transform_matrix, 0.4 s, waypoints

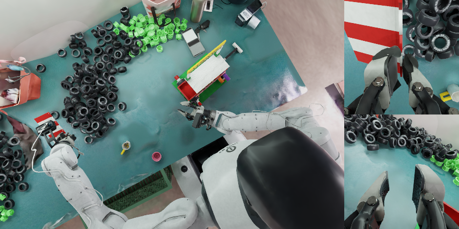R 352 56 170, 73 68 3, 65 -71 28, 30. L 478 585 235, 45 13 -88, 6 -99 -11, 3. Camera 296 130 1265, 4 -2 -100, -48 -88 0
right matrix: -0.213 0.651 0.728 0.352 0.180 -0.707 0.684 0.056 0.960 0.277 0.034 0.170; gripper: 0.030
left matrix: 0.892 0.058 0.448 0.478 0.000 -0.992 0.128 0.585 0.452 -0.114 -0.885 0.235; gripper: 0.003

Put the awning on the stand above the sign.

right matrix: -0.208 0.650 0.731 0.351 0.188 -0.707 0.682 0.057 0.960 0.280 0.025 0.164; gripper: 0.031
left matrix: 0.830 0.082 0.552 0.486 0.097 -0.995 0.002 0.521 0.549 0.052 -0.834 0.237; gripper: 0.000
